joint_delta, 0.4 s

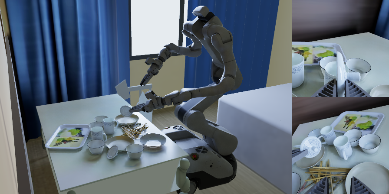R joints -98 -26 26 -152 61 -55 -8, 379 -197 304, 71 34 -61, 20 -93 -29, 34. L joints 63 21 17 -102 -17 16 -15, 546 27 196, 75 -55 -37, -55 -83 12, 11. Camera 1076 1743 947, -33 -88 -34, -94 35 0

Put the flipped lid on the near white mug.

R683237341707344649803502 L517443392607224561328489
